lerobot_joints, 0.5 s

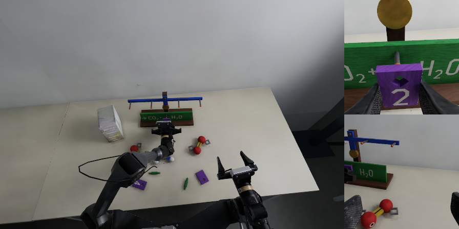R joints 7 -1 0 -5 14 0, 182 -282 214, 99 11 -13, 12 -99 7, 100. L joints -49 137 -80 -67 -44 37, 472 -19 75, 93 -7 -35, -7 -100 0, 41. Camera -87 -25 983, 56 -3 -83, -9 -100 -3
{"right_j1.pos": 7.0, "right_j2.pos": -1.0, "right_j3.pos": 0.3, "right_j4.pos": -4.6, "right_j5.pos": 14.0, "right_j6.pos": 0.3, "right_grip.pos": 100, "left_j1.pos": -49.3, "left_j2.pos": 137.0, "left_j3.pos": -79.6, "left_j4.pos": -67.1, "left_j5.pos": -43.6, "left_j6.pos": 36.6, "left_grip.pos": 41}

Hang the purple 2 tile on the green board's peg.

{"right_j1.pos": 7.0, "right_j2.pos": -1.0, "right_j3.pos": 0.3, "right_j4.pos": -4.6, "right_j5.pos": 14.0, "right_j6.pos": 0.3, "right_grip.pos": 100, "left_j1.pos": -48.0, "left_j2.pos": 138.3, "left_j3.pos": -82.0, "left_j4.pos": -67.3, "left_j5.pos": -42.5, "left_j6.pos": 38.1, "left_grip.pos": 0}
